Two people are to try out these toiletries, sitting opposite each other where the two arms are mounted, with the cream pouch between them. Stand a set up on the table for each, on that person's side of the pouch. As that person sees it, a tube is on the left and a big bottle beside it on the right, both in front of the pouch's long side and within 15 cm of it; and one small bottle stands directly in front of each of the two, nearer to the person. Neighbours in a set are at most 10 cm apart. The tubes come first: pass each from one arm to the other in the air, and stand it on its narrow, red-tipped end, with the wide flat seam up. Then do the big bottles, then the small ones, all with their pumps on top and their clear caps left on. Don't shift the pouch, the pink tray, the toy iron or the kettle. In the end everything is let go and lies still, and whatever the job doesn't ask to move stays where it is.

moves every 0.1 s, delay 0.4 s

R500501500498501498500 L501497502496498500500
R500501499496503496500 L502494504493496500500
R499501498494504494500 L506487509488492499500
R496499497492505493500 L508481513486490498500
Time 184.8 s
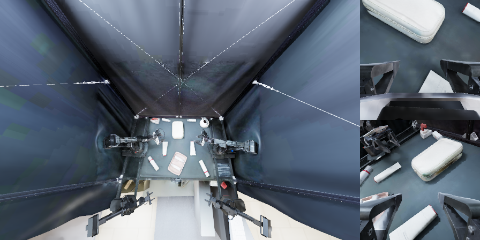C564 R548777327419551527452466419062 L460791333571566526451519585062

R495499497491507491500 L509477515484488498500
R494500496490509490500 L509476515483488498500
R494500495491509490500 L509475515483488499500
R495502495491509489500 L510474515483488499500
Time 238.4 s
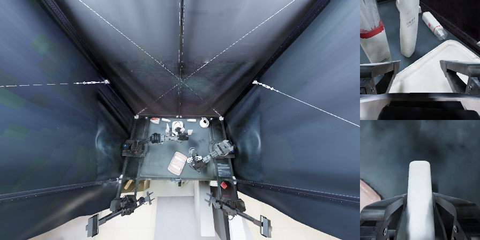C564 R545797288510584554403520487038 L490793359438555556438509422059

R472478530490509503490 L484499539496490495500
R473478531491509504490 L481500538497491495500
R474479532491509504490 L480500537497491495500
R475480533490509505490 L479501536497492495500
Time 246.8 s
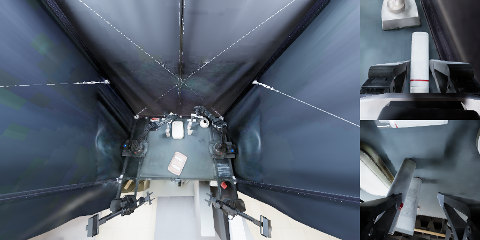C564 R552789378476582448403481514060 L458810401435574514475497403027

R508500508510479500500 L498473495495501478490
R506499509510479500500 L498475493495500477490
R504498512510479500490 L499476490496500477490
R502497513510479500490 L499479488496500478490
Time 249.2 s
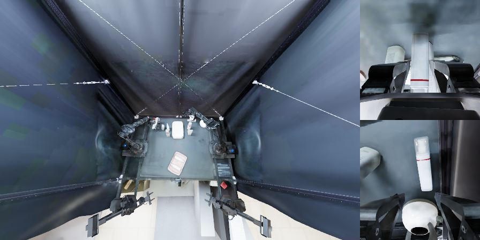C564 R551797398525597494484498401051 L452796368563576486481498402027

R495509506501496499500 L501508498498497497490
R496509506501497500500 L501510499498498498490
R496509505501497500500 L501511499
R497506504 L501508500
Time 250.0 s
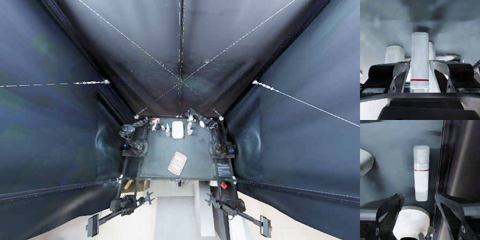C564 R549802400526597498495499400051 L453798366570570489484501401027

R499502503 L501504500
R498502503 L500503499
R499501502 L500502499
hold
hold
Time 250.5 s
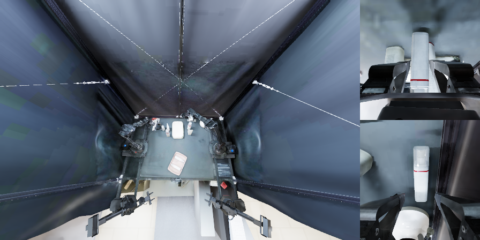C564 R549803400526596498496499400051 L453799366570570489485500401027

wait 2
R499508500 L496503501500500498490
R499515500 L491505502499500496490
R499521500 L492506501499499497490
R501526499 L495505501
R502522497 L499504498
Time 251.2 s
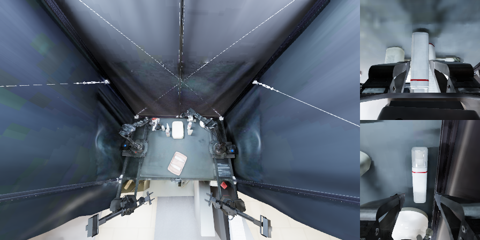C564 R549803401526597499496499400051 L453800366571570489485500401027

R502518497 L500502499
R503511497
R503510497
R503510497499501500488 L500500499499500500528
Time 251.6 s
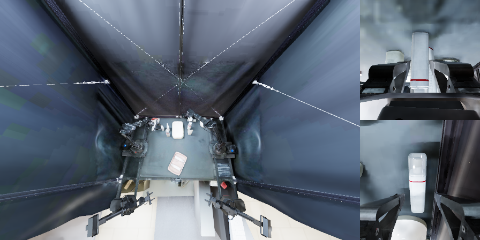C564 R548809401525597499498500400051 L450802367573568489486500401027

R503510497499501500488 L500500499499500500528
R503507496499501499493 L500500499500501500523
R503502498 L500500500500501500505
hold
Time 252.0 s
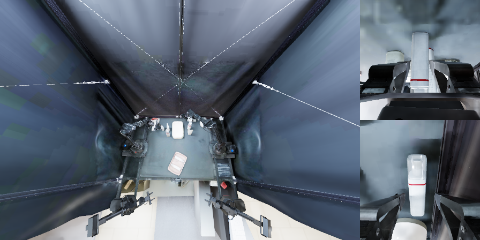C564 R548811402525597500498501400048 L450802367573568489486500401028

hold
hold
R500499501500500500461
R500498501500500500461
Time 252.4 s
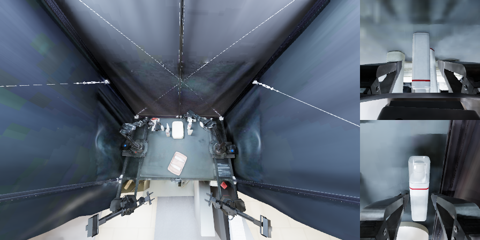C564 R548813401526597499497500400039 L450802366573568489485499401053

R500499501500500500473
R500499501500500500473
R500499501500500500473
L495495501
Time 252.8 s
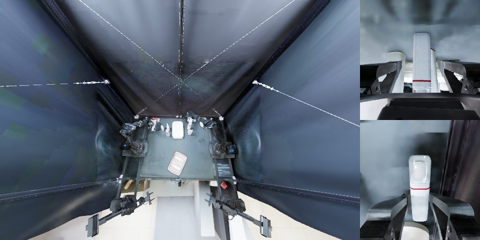C564 R548814401526597499497500400028 L450802366573568488485499401053

L490490502
R499494501 L482481499500500501500
R499489501 L477475496500500502500
R500482502502501504490 L479476484500501505500
R501476504504502507490 L482481472499502508500
R505471505507503512490 L489489461498504510500
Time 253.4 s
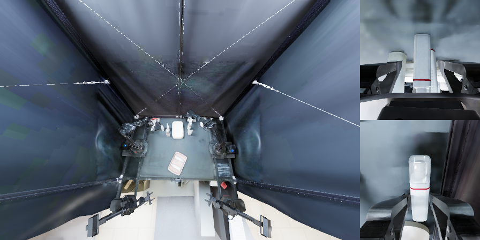C564 R548813400526596499497499400027 L449802366573568487485498401053

R510472505508504514490 L495495456499505510500
R512475503509505515490 L503500453500506509500
R512478501510506515490 L506502454501505509500
R510480498511506515490 L510505456501505508500
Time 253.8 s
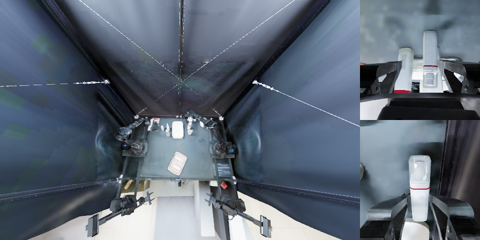C564 R548809400522597500496501400027 L441793362568572487485496401053

R509483496511506515490 L513506457502506506500
R508487494510507515490 L516507458501506505500
R508488493510508515490 L519506460501506504500
R508491492510508514490 L521505462501506503500
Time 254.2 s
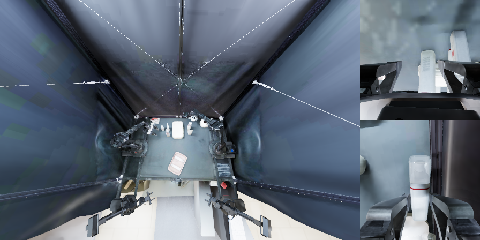C564 R551801402506599510490511401027 L442792347558579483480493402053

R507492491511508514490 L522505463501506502500
R506495490511508514490 L523505464501506502500
R505496489510508514490 L524504465501506502500
R504498489510508514490 L525504465500506503500
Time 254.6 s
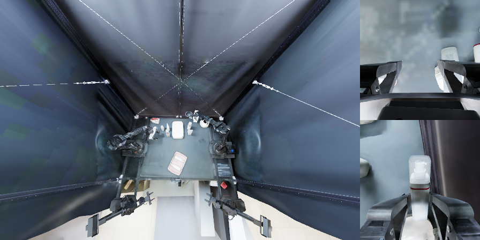C564 R554797400490597523480520404027 L448794334553583481475494403053

R504499489509508514490 L527503467500506503500
R503500488509508515490 L529502468501506502500
R502502487509507515490 L528502468501505502500
R501502487509507515490 L528501467501505502500
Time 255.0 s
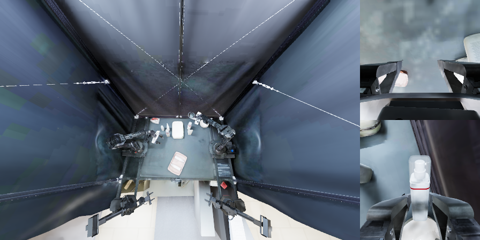C564 R555794396477590536468528410027 L457795322549584478469493405053

R500503486508507515490 L527501467501505502500
R498503484507506515490 L526501466501505501500
R497503483507505515490 L526501465501505501500
R497502483507504516490 L525502464501504501500
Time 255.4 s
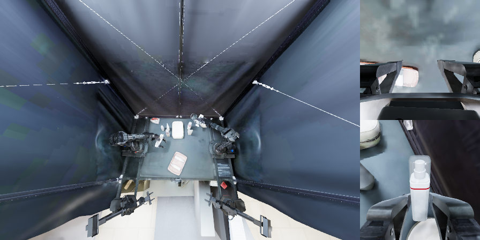C564 R556793393465580549455532417027 L466796311545586475464492407053

R498502483506504517490 L524502464501504501500
R498502483505504517490 L523502463502504501500
R497502482505503516490 L523502462502504501500
R497502481504502517490 L521503461502504500500
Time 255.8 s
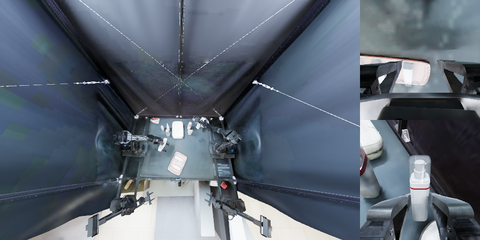C564 R556793388455567559443530423027 L475796299541587474460492409053

R497502481504502517490 L520503461502504500500
R499506480503501516490 L520502460502503499500
R499507480502500516490 L519502460502503499500
R500508481501500515490 L518501459503503499500
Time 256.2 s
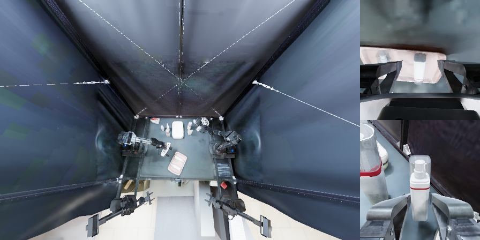C564 R555792384446552566434522428027 L483798287538589474457492410053

R501510483500500513490 L516501461503503499500
R501510487499499508490 L511500472502503498500
R501511489499499505490 L509500476502502498500
R501512490499499504490 L509499477
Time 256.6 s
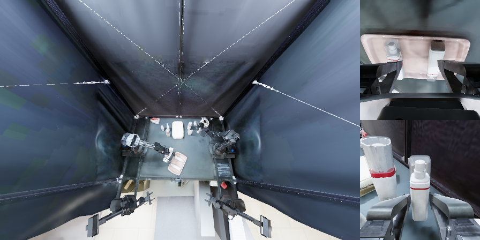C564 R554791378437536569429511430027 L489799274537590475455493411053

R502513491498499504490 L509499477
R502514492498500502490 L507499479501502498500
R502515493 L506498483501502498500
R502514493498500500490 L505497485
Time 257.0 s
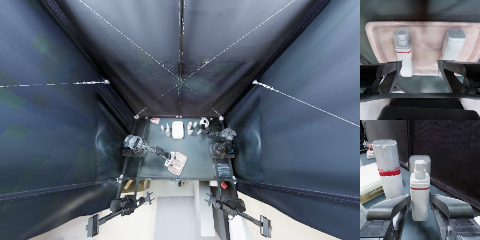C564 R553792376434527570428503430027 L493801266536590477455496411053

R502513493 L504497486
R503511493 L503497489
R503511493 L503497489500500498500
R503512494 L503497489
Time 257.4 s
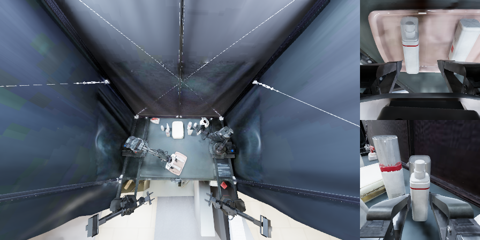C564 R553794375433525569428501430027 L495802260537590478454498411053

R503513494498500500490 L503497487501501497500
R504511494 L503496490
R503508494 L503496493
R503507495 L502495494
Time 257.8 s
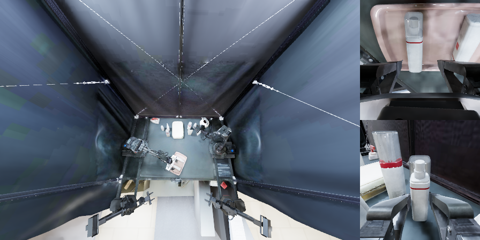C564 R553796374432525569428501430027 L496802258537591479454498411053

R503507494 L502495495
R503507494 L501495495
R503507494 L501495495
R502505496 L501496496
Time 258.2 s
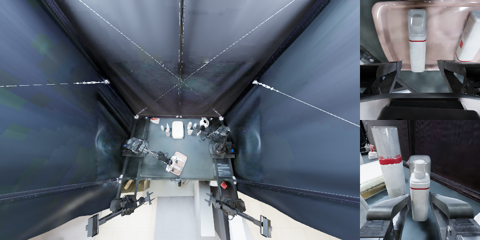C564 R553797374432524570428500430027 L497803256538591480454500411053

R501504497 L501497497
R501502498 L501497499
L501497500
L500498500
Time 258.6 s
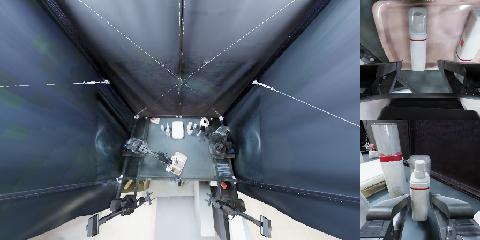C564 R553798374432525569428500430027 L497802256538590480453500412053

L500498500
L500498500
L500498500
L500498500
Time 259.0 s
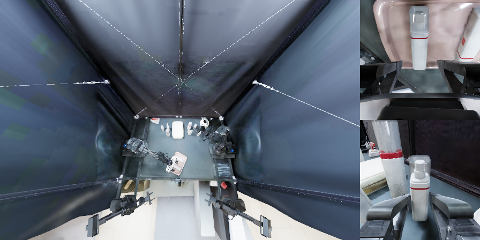C564 R553799373432526569429499430027 L497802255539590480453500412053

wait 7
R499504500 L500509500
R499509500 L500517500
R499512500 L499525500
R499510501 L497532501
R498505502 L496529501
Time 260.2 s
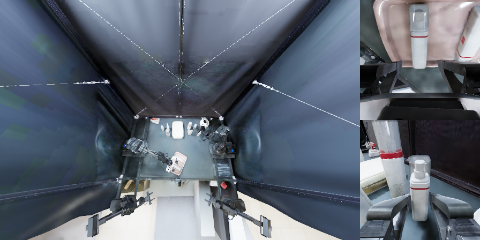C564 R553799373432526569428499430027 L497801255539590479453500412053

R498503502 L496526501
R499503501 L496520501
R499503501 L496514501
R499503501500499500527 L495512501501501503485
